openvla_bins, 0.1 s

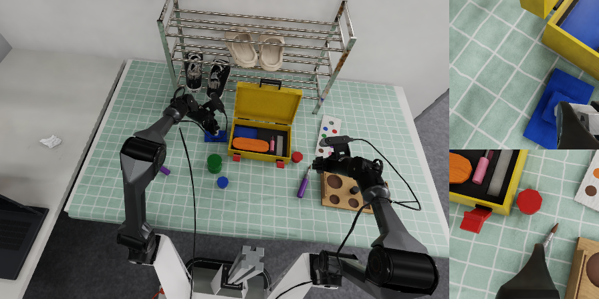R 344 43 867, -8 -3 100, 99 -10 8, 56. L -37 -97 1013, 43 24 87, 43 79 -43, 20. Camera 910, 3 -50 -87

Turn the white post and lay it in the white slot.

128 128 128 128 128 128 144 128 128 128 128 124 120 0
